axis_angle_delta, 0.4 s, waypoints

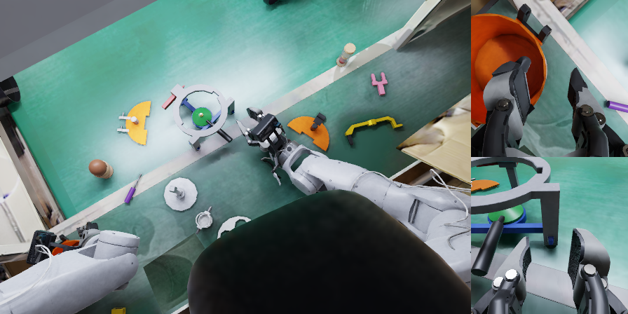R 468 -117 67, 89 44 -10, 44 -90 0, 39. L 312 383 127, 35 53 -77, 84 -53 1, 35. Camera 192 19 1037, 18 -7 -98, -37 -93 0

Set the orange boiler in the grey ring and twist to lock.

right position: 0.0 0.0 0.0; gripper: 4.0
left position: -0.7 0.1 -0.5; rotation: -0.47 0.80 0.36 1.2; gripper: 3.5
